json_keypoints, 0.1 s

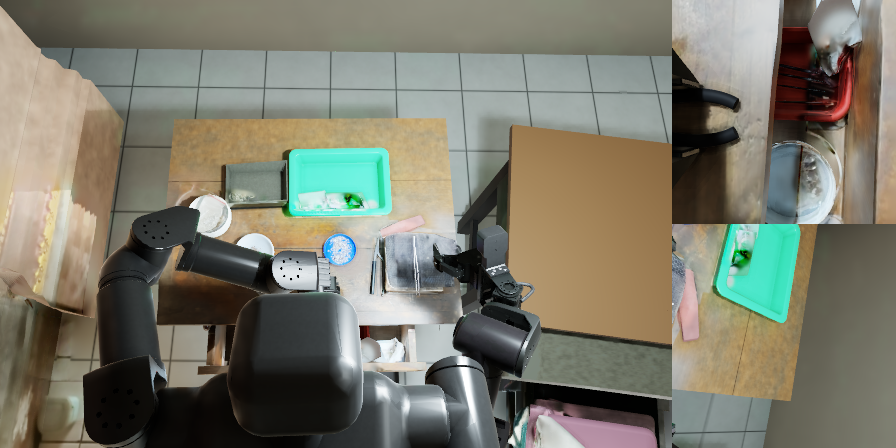R 354 -320 203, 77 24 -59, 27 -96 -3, 107. L 256 -18 11, 0 0 -100, -5 100 0, 40. Camera 57 -42 1259, 30 -1 -95, -1 -100 1
{"right": {"points": [261.4, -348.8, 273.9, 336.8, -258.9, 205.5, 371.5, -381.4, 201.4]}, "left": {"points": [255.8, -17.9, 131.2, 254.5, 11.8, 11.1, 257.3, -48.1, 11.2]}}

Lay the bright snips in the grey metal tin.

{"left": {"points": [255.9, -17.8, 134.6, 255.4, -8.2, 14.6, 256.4, -28.2, 14.7]}}
